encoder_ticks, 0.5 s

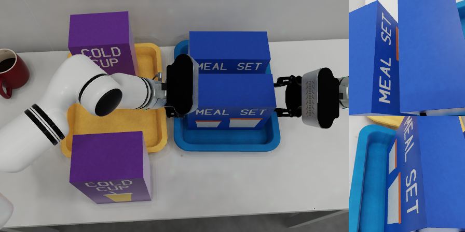R joints 43 61 26 78 -65 22 -88, 432 -238 121, 42 39 -82, 90 -8 43, 50. L joints -52 -109 -61 -67 131 -52 53, 446 -21 118, 36 -44 -82, -90 6 -42, 51. Camera 98 24 772, 42 -3 -91, -7 -100 0
2540,2741,2342,2936,1306,2295,1050,50,1457,810,1354,1290,3535,1451,2647,51

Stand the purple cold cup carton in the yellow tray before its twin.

2501,2666,2385,2989,1345,2351,1007,50,1503,890,1329,1233,3445,1431,2717,50
